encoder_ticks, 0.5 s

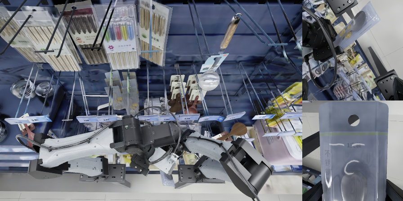R joints 44 71 20 -26 -25 48, 85 -50 825, -15 45 -88, -7 -89 -44, 62. L joints -79 74 81 -84 5 41, 32 -6 1059, -4 -24 -97, -86 50 -9, 93. Camera -102 -6 1707, 49 1 -87, 1 -100 -1
2546,2857,2274,1756,1762,2597,62,1147,2887,2971,1093,2101,2518,93

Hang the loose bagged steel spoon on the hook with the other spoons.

2632,2796,2234,1899,1838,2820,57,1292,2794,2963,1059,2062,2492,94
